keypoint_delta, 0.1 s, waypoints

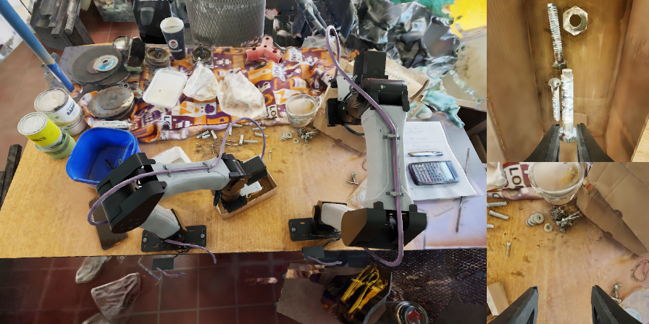R 252 599 448, -3 88 47, 100 -1 7, 37. L -47 829 281, -7 100 5, 48 8 -88, 12. Camera 874, 0 89 45, 100 0 0

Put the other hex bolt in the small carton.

R500499500495500502504500502 L510516508511499517516499509
